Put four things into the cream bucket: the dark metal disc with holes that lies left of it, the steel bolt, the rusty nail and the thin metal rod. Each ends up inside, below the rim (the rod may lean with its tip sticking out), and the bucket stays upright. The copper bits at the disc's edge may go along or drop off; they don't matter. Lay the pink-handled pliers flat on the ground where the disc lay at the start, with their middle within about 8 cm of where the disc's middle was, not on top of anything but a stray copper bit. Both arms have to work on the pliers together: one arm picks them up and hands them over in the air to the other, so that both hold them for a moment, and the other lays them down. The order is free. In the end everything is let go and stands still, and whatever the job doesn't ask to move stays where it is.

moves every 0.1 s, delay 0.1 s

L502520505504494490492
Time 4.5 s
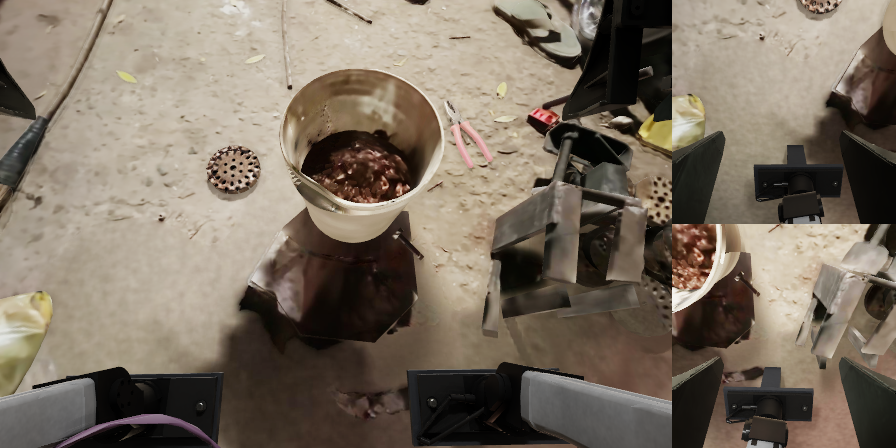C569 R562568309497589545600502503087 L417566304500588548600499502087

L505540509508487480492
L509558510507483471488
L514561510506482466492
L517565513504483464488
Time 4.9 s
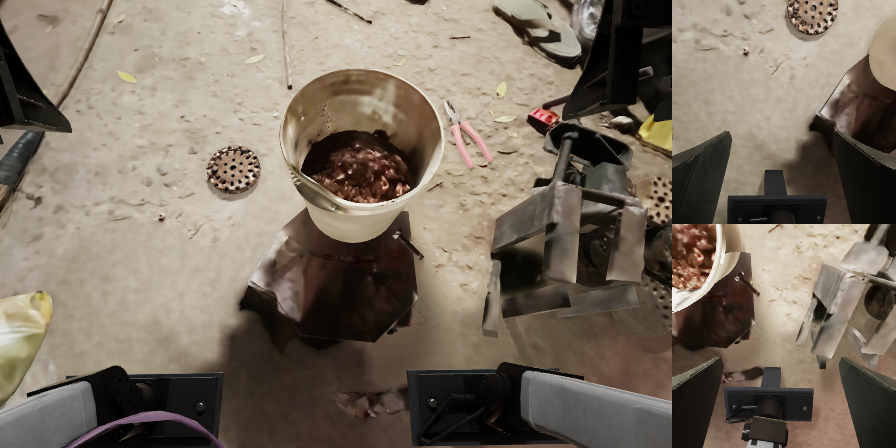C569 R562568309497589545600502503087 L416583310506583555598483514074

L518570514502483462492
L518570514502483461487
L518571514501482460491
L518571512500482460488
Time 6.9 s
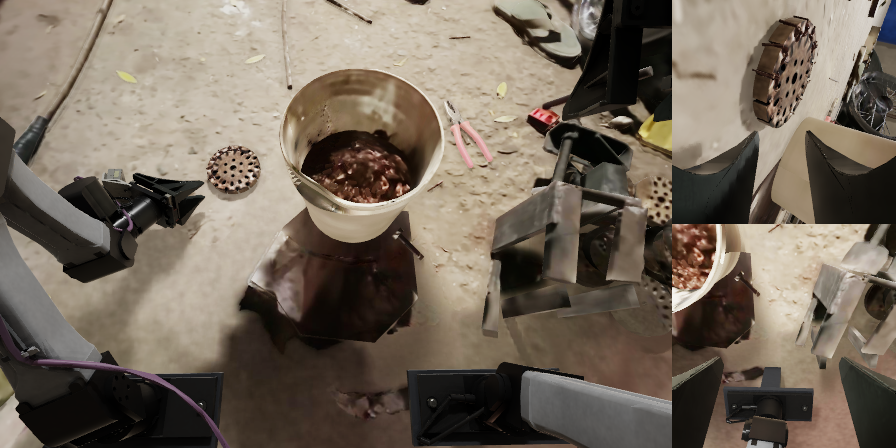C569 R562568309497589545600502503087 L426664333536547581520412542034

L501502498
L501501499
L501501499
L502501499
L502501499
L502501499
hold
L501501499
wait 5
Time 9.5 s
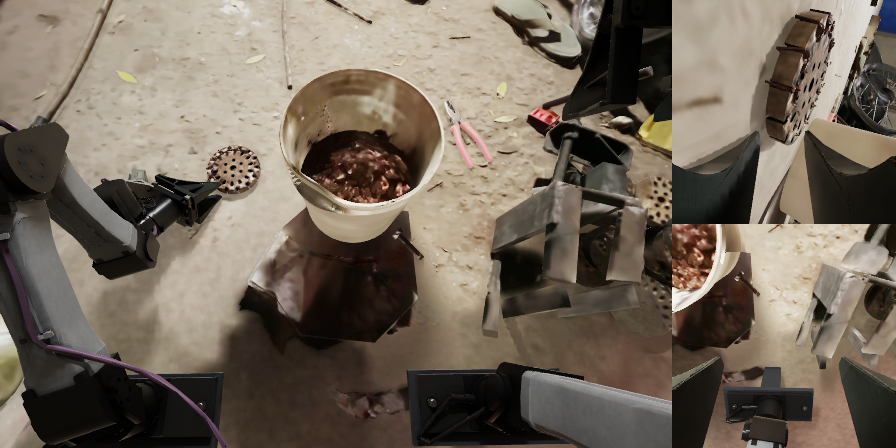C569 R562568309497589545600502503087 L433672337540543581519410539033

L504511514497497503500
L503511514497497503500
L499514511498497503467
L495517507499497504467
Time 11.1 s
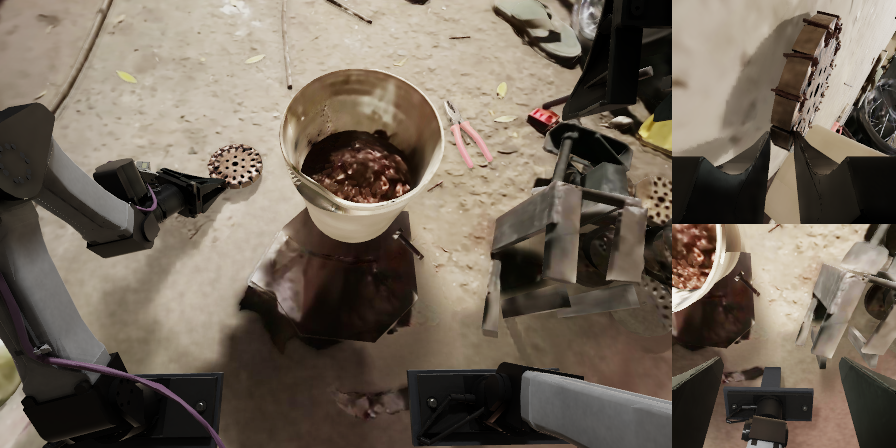C569 R562568309497589545600502503087 L435669339536559572519420556017

L511432549494504516490
L513434552493504518490
L514446552490504518490
L514458550487503518490
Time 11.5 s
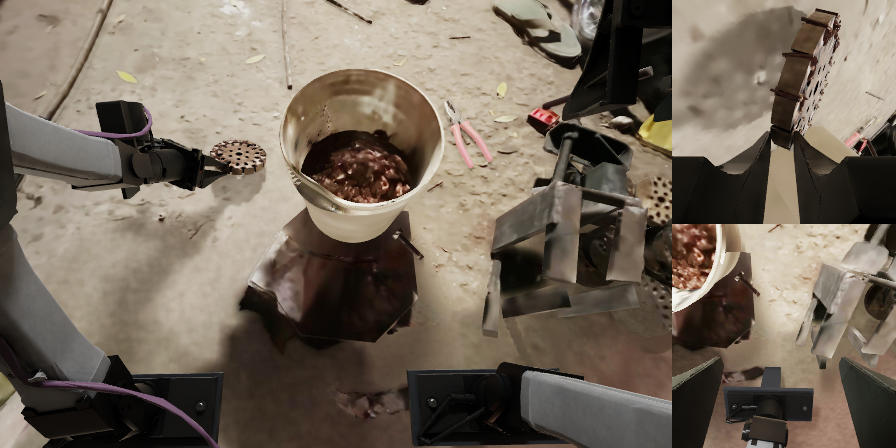C569 R562568309497589545600502503087 L439659345528584546532447578016

L514463552486502518490
L514469553485501517490
L514475552484501517490
L515481550484500518490
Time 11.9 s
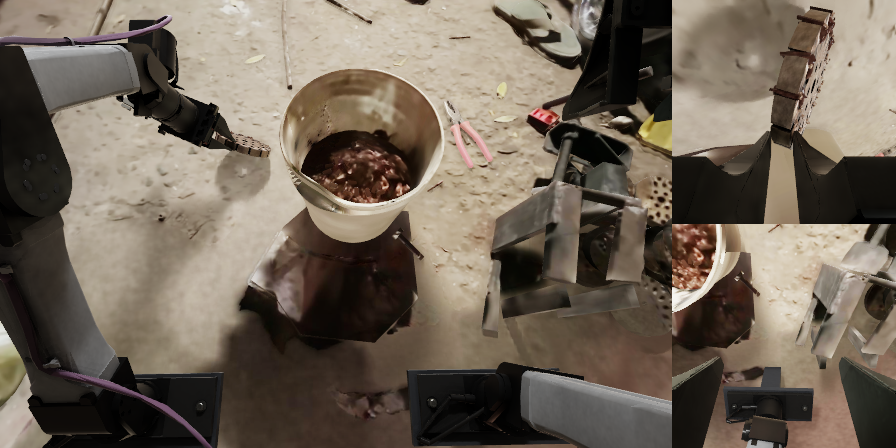C569 R562568309497589545600502503087 L444651355514598514542481589016

L510493538493499513490
L505505527503499508490
L501513517506498505514
L499521510503498504509
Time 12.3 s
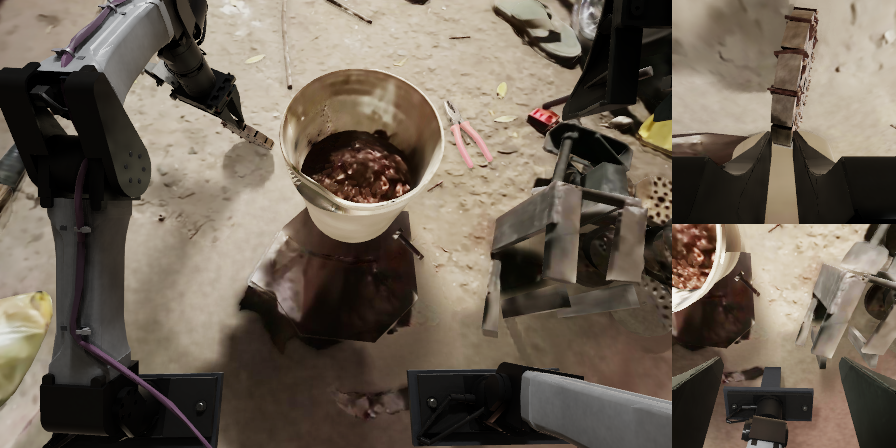C569 R562568309497589545600502503087 L447649362507600506544492589016

L499526506501499504509
L499526495497499504500
L498521496498499504500
L498514496498500504500
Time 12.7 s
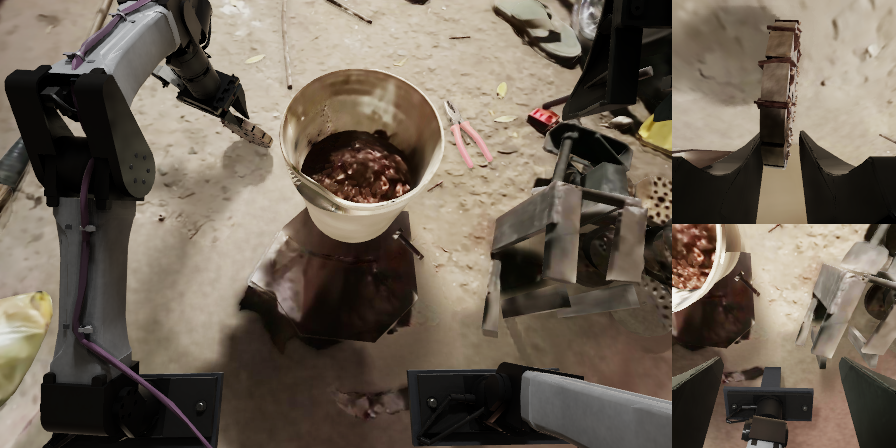C569 R562568309497589545600502503087 L447653366507599510543488589025

L498512496497500504474
L499509496498500503474
L499504498499500503485
L499500496499500503485
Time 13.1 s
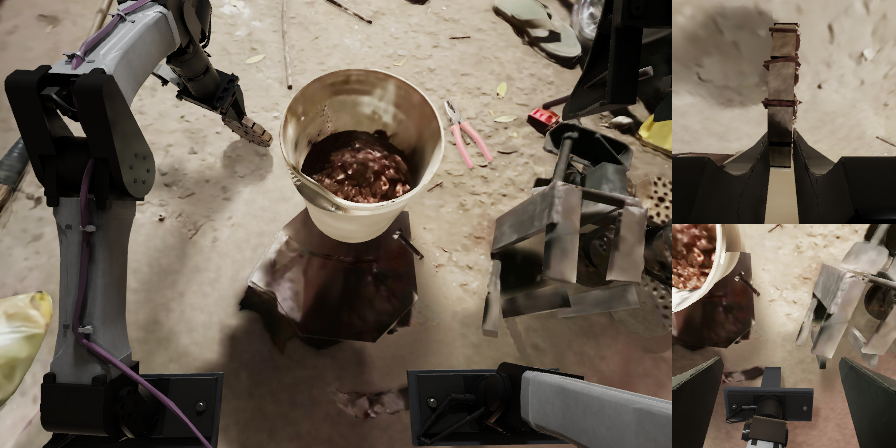C569 R562568309497589545600502503087 L447653366506599512543487589015

L497497493497500502486
L495494490496500502490
L495494493497500502490
L495494493497500502490
L496494493497500502490
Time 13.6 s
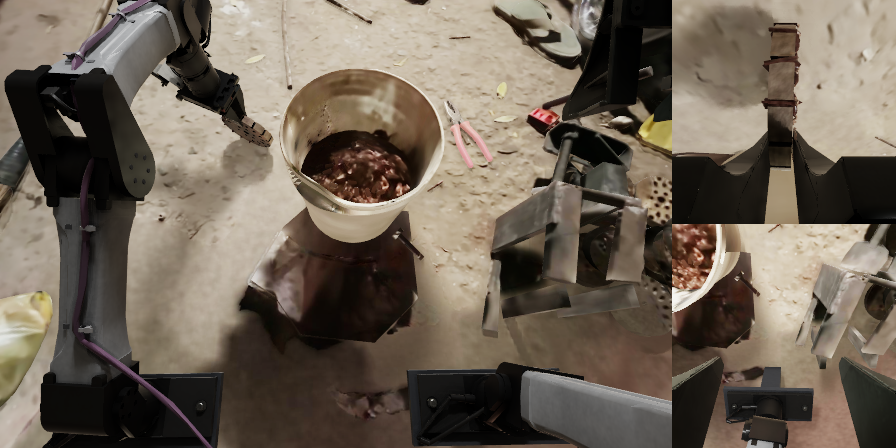C569 R562568309497589545600502503087 L447653366506599512543487589015

L496494493497501502490
L496494493497501502490
L496495493497501502490
L497495495
L497495495
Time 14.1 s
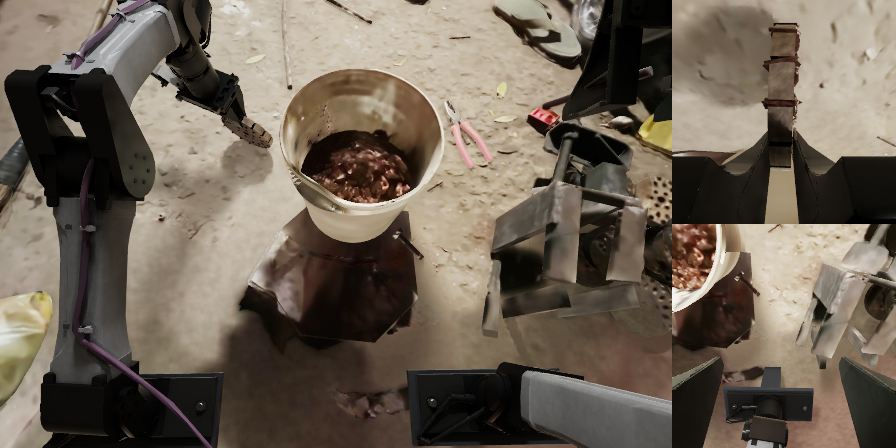C569 R562568309497589545600502503087 L447653366506599510543488590015

L497494496
L497494496
L497495496
L497495496
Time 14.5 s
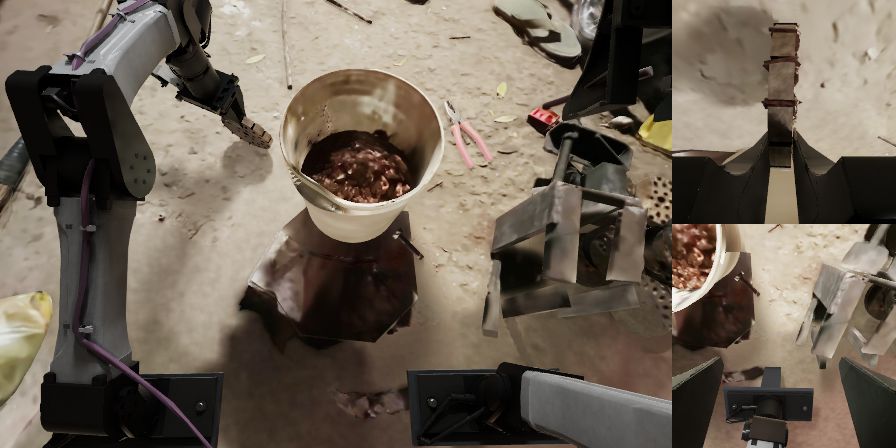C569 R562568309497589545600502503087 L447653366506599510543488590015

L497495496
L497495496
L497495496
L497495496
L500459499508509498490
R500501500 L503424502518517494490
L505403497522524493490
L508383497526527491490
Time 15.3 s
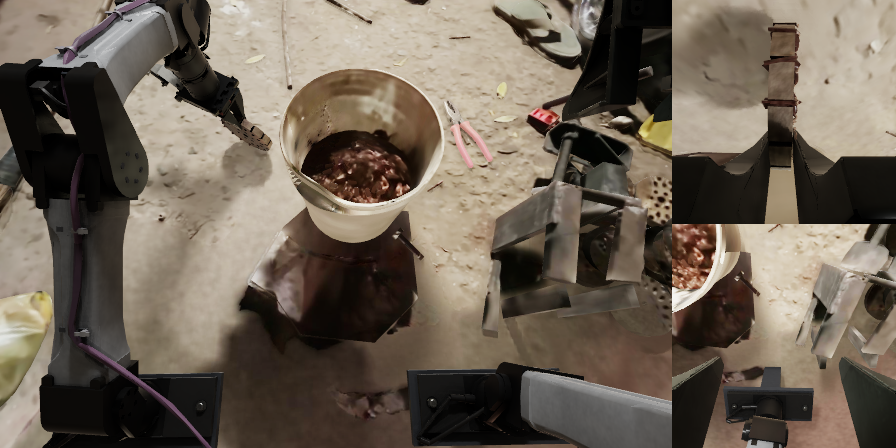C569 R562568309497589545600502503087 L447652363507599511550487586015

L507376500530528491490
L505376501532528491490
L504379492529524492490
L504387484525521492490
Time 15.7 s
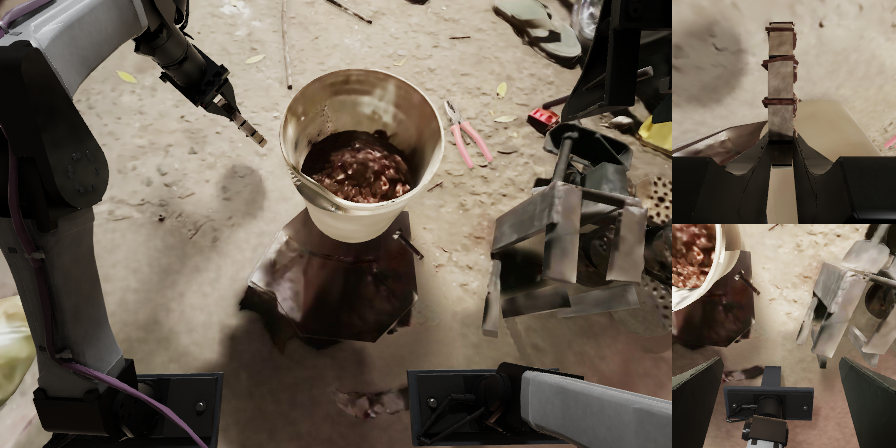C569 R562569308496589545600502503087 L448634358516597520569474568014

L505386480524514490490
L506380477525508488490
L507371475526504486490
L508364474527502485490
